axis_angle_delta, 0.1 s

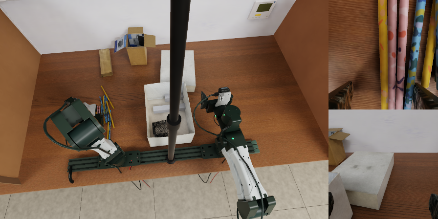R 240 -217 188, 99 12 -8, 12 -99 -5, 93. L 202 380 14, 19 2 -98, 12 -99 0, 60. Camera -190 34 890, 46 -3 -89, -9 -100 -2

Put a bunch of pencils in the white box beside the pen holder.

right position: 0.0 0.0 0.0
left position: 1.5 0.7 0.3; rotation: 0.12 -0.77 0.63 0.6; gripper: 5.9
